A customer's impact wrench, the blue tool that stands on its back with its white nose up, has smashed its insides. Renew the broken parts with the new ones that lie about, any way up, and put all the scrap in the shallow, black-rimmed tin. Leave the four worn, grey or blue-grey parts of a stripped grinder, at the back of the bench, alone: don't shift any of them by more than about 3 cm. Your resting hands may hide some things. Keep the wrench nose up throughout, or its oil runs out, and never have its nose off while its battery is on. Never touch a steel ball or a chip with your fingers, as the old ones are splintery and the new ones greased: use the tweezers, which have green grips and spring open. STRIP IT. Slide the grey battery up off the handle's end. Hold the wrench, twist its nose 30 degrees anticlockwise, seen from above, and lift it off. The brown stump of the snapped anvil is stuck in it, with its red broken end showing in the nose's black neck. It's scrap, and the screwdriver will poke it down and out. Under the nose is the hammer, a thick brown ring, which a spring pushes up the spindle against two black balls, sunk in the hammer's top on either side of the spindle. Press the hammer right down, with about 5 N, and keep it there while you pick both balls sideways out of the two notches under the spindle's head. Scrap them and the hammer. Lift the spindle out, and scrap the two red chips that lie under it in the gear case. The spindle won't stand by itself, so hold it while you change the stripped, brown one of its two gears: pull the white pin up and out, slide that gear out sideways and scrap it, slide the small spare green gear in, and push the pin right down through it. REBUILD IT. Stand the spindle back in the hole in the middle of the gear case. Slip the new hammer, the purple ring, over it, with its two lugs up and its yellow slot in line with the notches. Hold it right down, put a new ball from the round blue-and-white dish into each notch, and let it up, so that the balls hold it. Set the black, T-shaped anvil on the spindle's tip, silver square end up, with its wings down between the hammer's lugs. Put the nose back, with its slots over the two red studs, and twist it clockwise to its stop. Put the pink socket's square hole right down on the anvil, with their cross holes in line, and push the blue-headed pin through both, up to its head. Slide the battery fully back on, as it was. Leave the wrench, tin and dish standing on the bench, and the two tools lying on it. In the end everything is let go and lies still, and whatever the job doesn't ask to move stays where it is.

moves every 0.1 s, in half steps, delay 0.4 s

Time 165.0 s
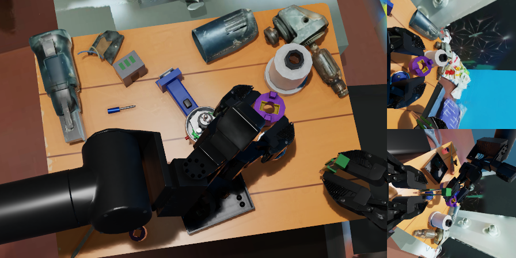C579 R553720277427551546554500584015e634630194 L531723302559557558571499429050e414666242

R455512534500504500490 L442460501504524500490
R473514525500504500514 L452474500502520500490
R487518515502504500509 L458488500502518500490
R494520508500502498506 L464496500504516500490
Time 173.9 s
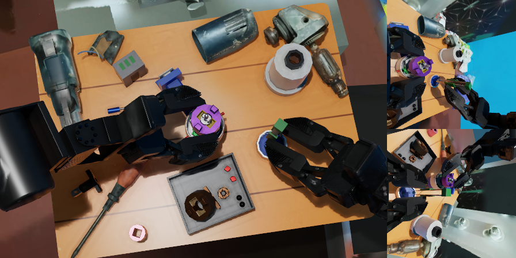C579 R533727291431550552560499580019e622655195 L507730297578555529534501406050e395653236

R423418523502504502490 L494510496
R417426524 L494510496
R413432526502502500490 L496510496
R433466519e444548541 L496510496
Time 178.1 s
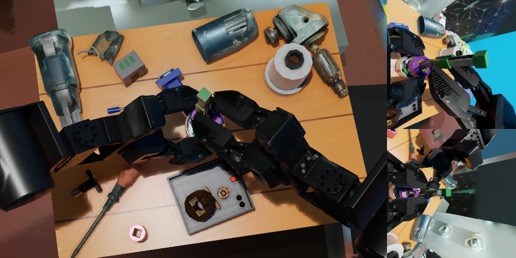C579 R504710298433549556564500577020e609669206 L507730297578555529534501406050e395653236

L494510496
L494510496
L494510496
R500500500498500500514 L494510496
R500500500498500500507 L494510496
R500498500500500502505 L494510496
L494510496
L494510496
L494510496
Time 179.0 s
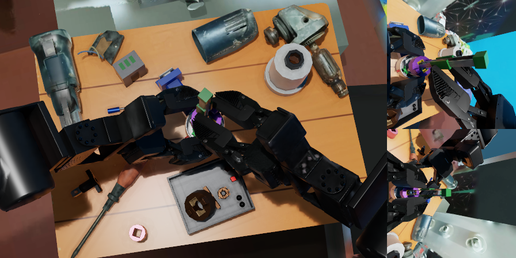C579 R504710298433550555564500577024e609668206 L507730297578555528534501406050e395653236

R500484502 L496510496
R500468502 L496510496
R514448497 L494510496
R532444495 L494510496
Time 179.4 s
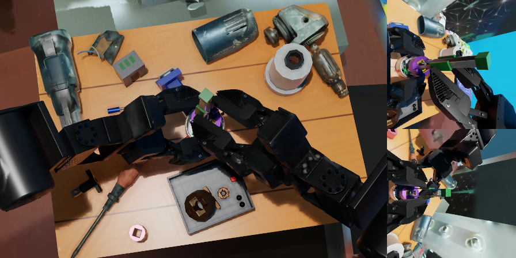C579 R504710297433549555564500577027e609668206 L507730297578555529534501406050e395653236

R552478492502498498500 L494510496
R562514487 L496510496
R565536481500498498500 L496510496
R544526488 L494510496
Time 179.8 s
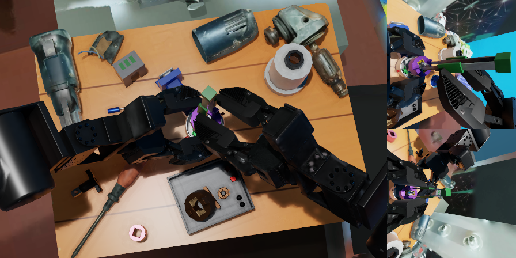C579 R506703297433549555564501577027e611666206 L507730297578555529534501406050e395653236

R540530490500498500500 L494510496
R548536488 L494510496
R563554485498498498500 L496510496
R540534490 L496510496
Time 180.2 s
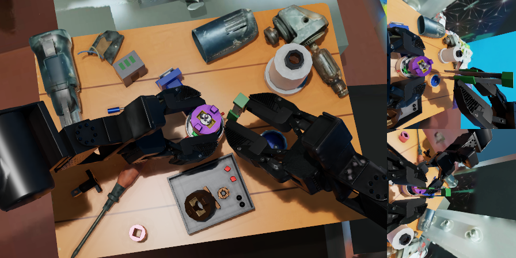C579 R517705294432550554562500578027e619659200 L507730297578555529534501406050e395653236

R536534492 L494510496
R536536490 L494510496
R542544488500498498500 L494510496
R530532493 L496510496
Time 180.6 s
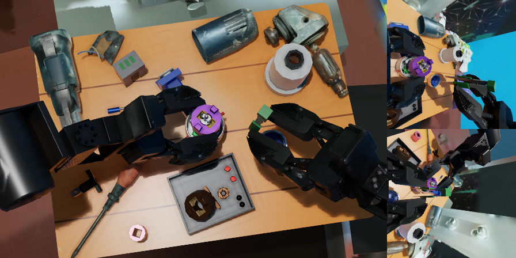C579 R525711292431549553561500579027e623654196 L507730297578555529534501406050e395653236

R520528495500500500493e493508488 L496510496
R512526495498500500493 L494510496
R508522496498500500494 L494510496
R508514500 L494510496
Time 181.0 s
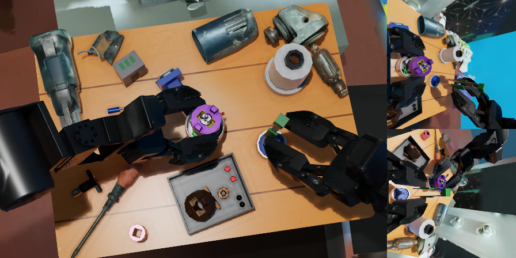C579 R532718291431549552560499580027e624652194 L507730297578555529534501406050e395653236

R502514498 L496510496
R500516498 L496510496
R498516498 L494510496
R500514500 L494510496
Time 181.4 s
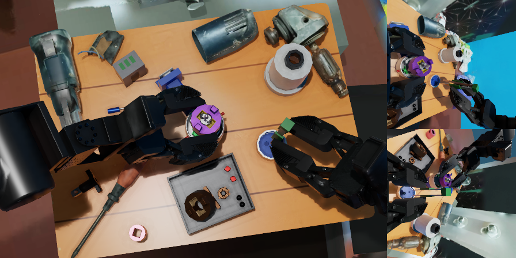C579 R535723290431550552560499580023e623653192 L507730297578555529534501406050e395653236

R498512500 L494510496
R498506500 L496510496
L496510496
L494510496
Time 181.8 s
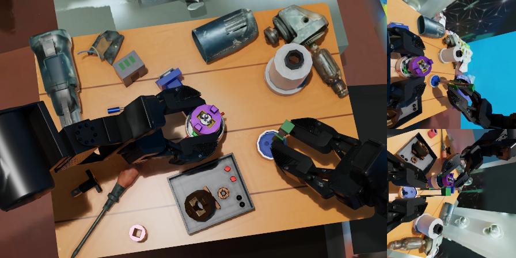C579 R535726290431550552560499580022e622655192 L507730297578555529534501406050e395653236

L494510496
L494510496
L496510496
L496510496
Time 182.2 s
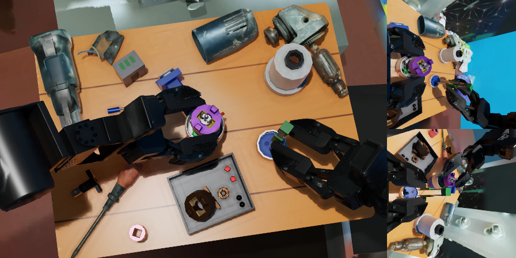C579 R535727290431550552560500580022e622656192 L507730297578555529534501406050e395653236

L494510496
R508512498 L494510496
R516524493498500502500 L494510496
R514538493 L496510496
R508542494 L496510496
R504530496 L494510496
R504520500 L494510496
R502510502 L494510496
R500506500 L496510496
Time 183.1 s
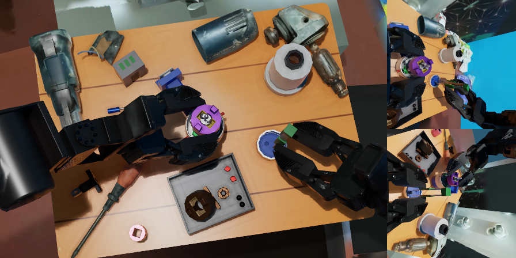C579 R537732289430550551559500580022e621657192 L507730297578555529534501406050e395653236

R500502500500500500485 L496510496
R500502500500500500485 L494510496
R500502500500500498489 L494510496
R500502500500500498489 L496510496
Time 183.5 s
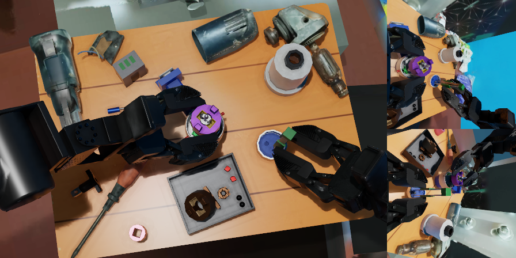C579 R538735289430550551560501580022e619659191 L507730297578555529534501406050e395653236

R500502500500500500489 L496510496
R500492500 L494510496
R502484500 L494510496
R500460500 L494510496
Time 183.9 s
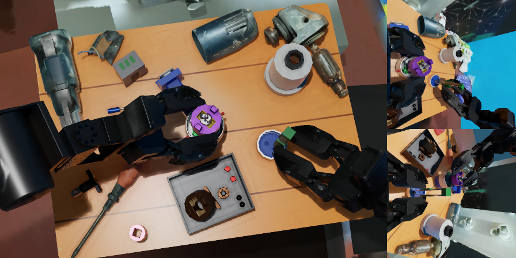C579 R537735289430550551559500580019e619659191 L507730297578555529534501406050e395653236

R500442500 L496510496
R496456502 L496510496
R496482500 L494510496
L494510496
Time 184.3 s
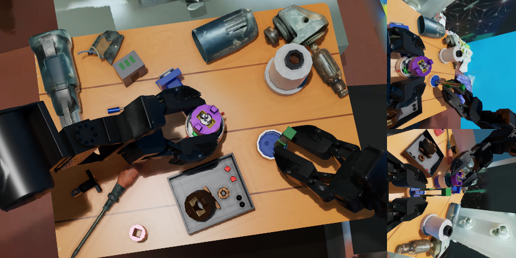C579 R538734289430550551560501580019e620658192 L507730297578555529534501406050e395653236

L496510496
L496510496
L494510496
L494510496
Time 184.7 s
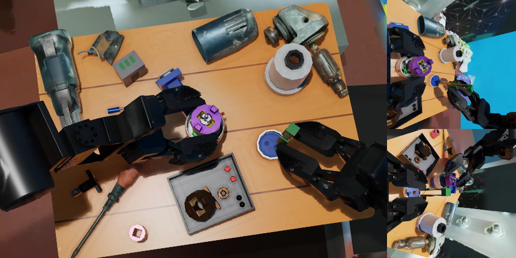C579 R538727289430550551559500580019e623654192 L507730297578555529534501406050e395653236

L496510496
L496510496
R480464505 L494510496
R458428508498502500490 L494510496
R433406513502502502490 L496510496
R423408513 L496510496
R415416514502502502490 L494510496
R413418518 L494510496
R428442511502500504490 L496510496
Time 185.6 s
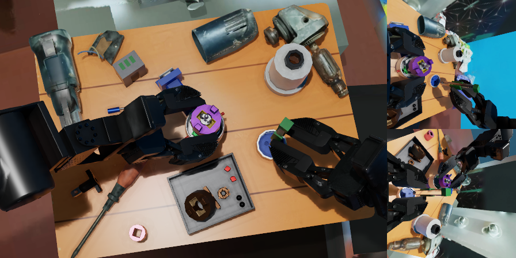C579 R533720290431551552561502579019e623653193 L507730297578555529534501406050e395653236

R450466510 L496510496
R468488505 L494510496
R472488503 L494510496
R480490503500502500490e482518507 L496510496
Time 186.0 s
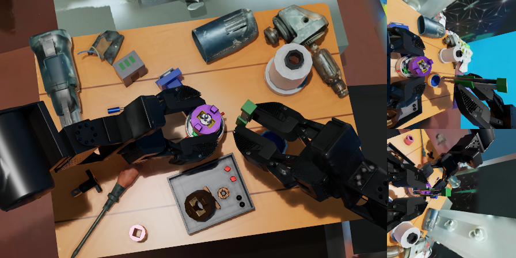C579 R517705292432550553563502578019e620658199 L507730297578555529534501406050e395653236

R486500501e484516501 L496510496
R490506502 L494510496
R494514500 L494510496
R494516500 L496510496
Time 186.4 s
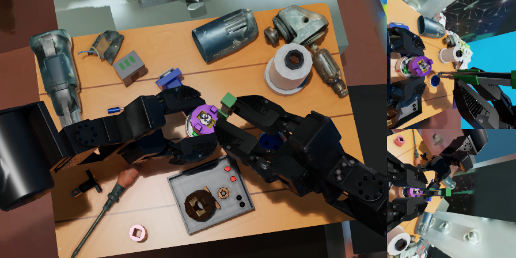C579 R511701293432550554563502578019e616663202 L507730297578555529534501406050e395653236

R494514500 L496510496
R494510500 L494510496
R496504500 L494510496
L496510496
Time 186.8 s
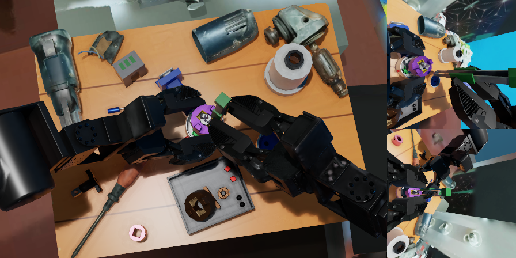C579 R510702294432550554563502577019e614665202 L507730297578555529534501406050e395653236

L496510496
L494510496
L494510496
L496510496
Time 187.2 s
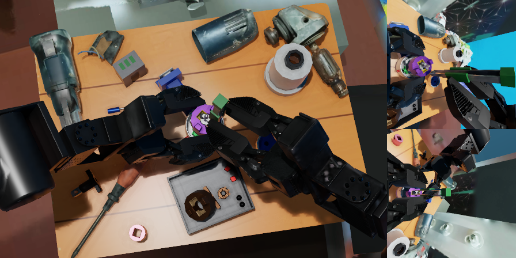C579 R509704294432550554563502577019e613665202 L507730297578555529534501406050e395653236

L496510496
L494510496
R498512500 L494510496
R498522500502502500490 L496510496
R498520498 L496510496
R498518496 L494510496
R500516500 L494510496
R500518498 L496510496
R498512500 L496510496
R494506502 L494510496
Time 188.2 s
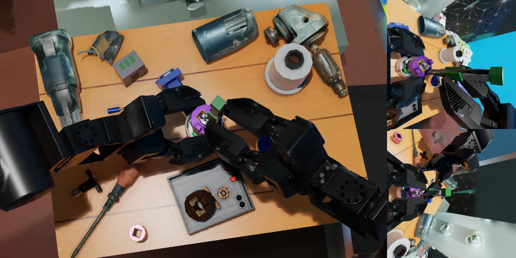C579 R508707294433549555564501577019e612666201 L507730297578555529534501406050e395653236

R494502504 L494510496
R494504504 L496510496
R496504504 L496510496
R496504502 L496510496
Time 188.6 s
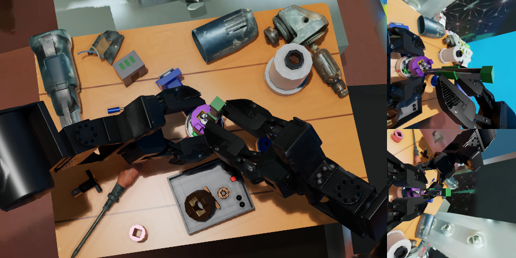C579 R508709294433549555564501577019e611667201 L507730297578555529534501406050e395653236

R498504502 L496510496
R498504502 L496510496
L496510496
L496510494
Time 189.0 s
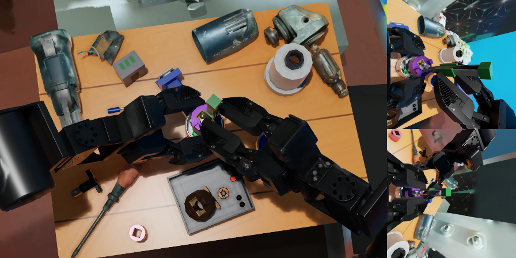C579 R507709295433549555564501577019e610668202 L507730297578555529534501406050e395653236

L496510494
L496510494
L496510494
L496510494
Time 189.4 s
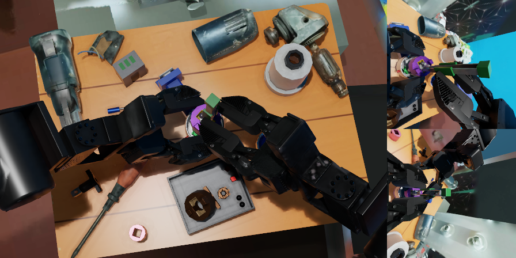C579 R506710296433549555564501577020e610668202 L507730297578555529534501406050e395653236

L496510494
L496510494
R500500500500500500514 L496510494
R500500500500500500507 L496510494
R500500500500500500505 L496508496
L496508496
L496510496
L496510496
R500488500 L496508496
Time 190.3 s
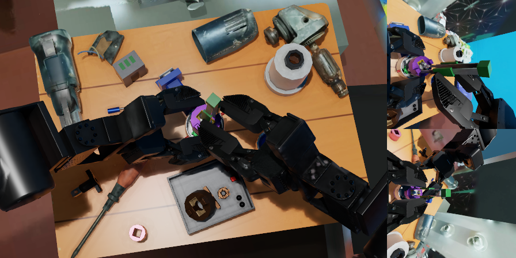C579 R506710296433549555564501577027e610668202 L507730297578555529534501406050e395653236

R500478500 L496508496
R500454502 L496508496
R500442502 L496508496
R500458504 L496508496
R500482504 L496508496
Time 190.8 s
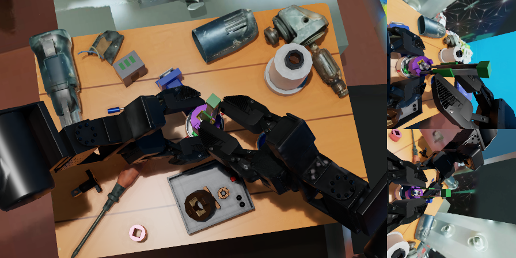C579 R506709295433550555564501577027e610668203 L507730297578555529534501406050e395653236

L496508496
L496508496
L496508496
L496508496
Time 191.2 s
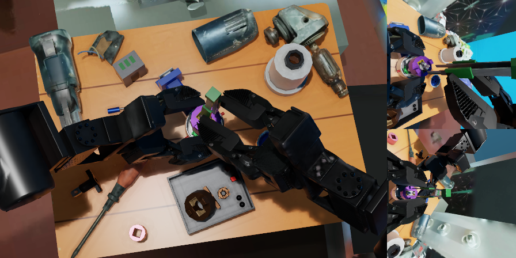C579 R506702295433549555564501577027e611667204 L507730297578555529534501406050e395653236

L496508496
L496508496
L496508496
R530492495 L496504496
R558488489 L496500496
R560488491 L496498496
R558504489498498498500 L496496498
R564516487496494494500 L498496498
R562522489496496494500 L498496498
R548520492489488486495 L498494498
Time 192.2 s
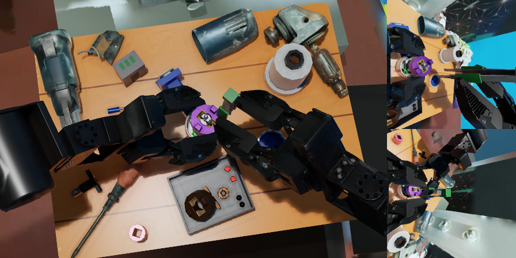C579 R512700295433549555564501577027e615663202 L507730297578556529534501406050e395653236

R538524490483480479495 L498492500
R540516502487476475493 L498496500498500500514
R538518498485476473494 L498500500500500500514
R538522498487478471493 L496502500500500500512
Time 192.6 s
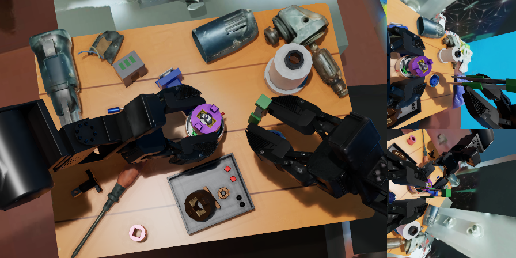C579 R524703292432554550560501580027e623653199 L507728297578556528534501406050e394652236

R534522499489476472494 L496502500500500500506
R530524497489476472494 L496504498
R530526497489476472500 L498504498
R528528495489476472494 L498504498
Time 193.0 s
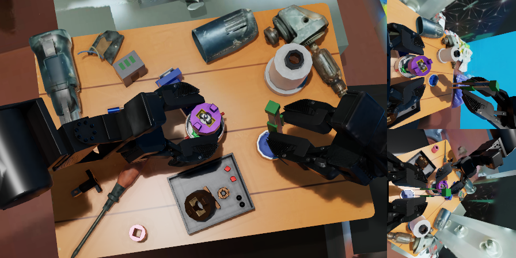C579 R532707290437571532546501589022e625649208 L508727297578556528534500406059e394652236

R530530495491476470494
R528532495493476468490
R526532493493474468494
R526534491495474470494
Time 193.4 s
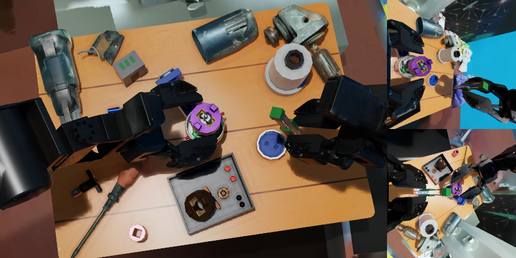C579 R538711289447583518532500595018e624646218 L507727297578556528534500406063e394652236

R526536493497476470494
R524538493497476468493
R522538493497476468490
R524540493499476468490
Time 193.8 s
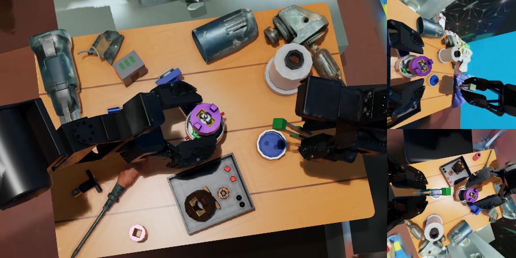C579 R544717288464593505515500599015e621643229 L507727297578556528534500406063e394652236

R524540493501474468490
R522542493503474468490
R520542495505476468490
R520542493505476468490
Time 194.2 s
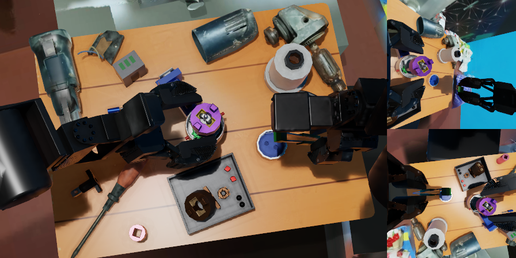C579 R549724287487599500496500600015e616640239 L507727297578556528534500406063e394652236

R518542493505474468490
R518542495507476468490
R516542495509476470490
R514542495511476470490
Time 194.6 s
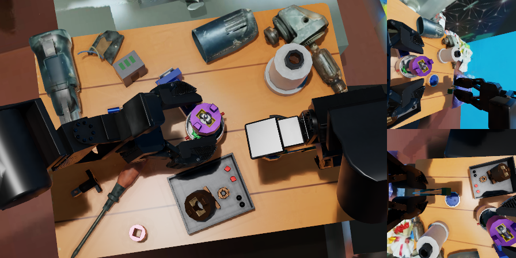C579 R552731287506600502480499598015e610639247 L507727297578556528534500406063e394652236

R514542497511476470490
R512528497507484480490
R512522499505490486490e476520503
R506522504507490488490e476522499
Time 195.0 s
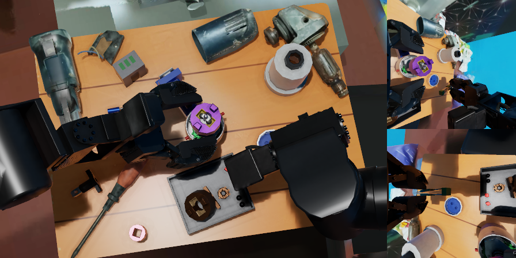C579 R555740287528595512462499592015e598639255 L507727297578556528534500406063e394652236

R504528494505490488490
R506520494504492490490
R506516498502496494490
R504514500
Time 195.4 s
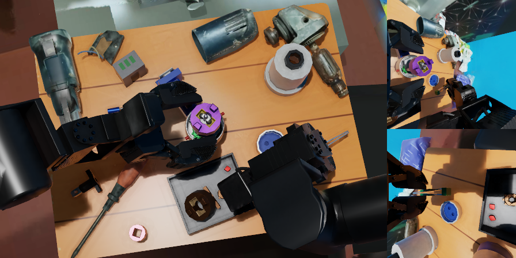C579 R556745287538590522451499587015e590642259 L507727297578556528534500406063e394652236

R502514500
R500516498e505520486
R498516498e505522486
R504512496498500500531
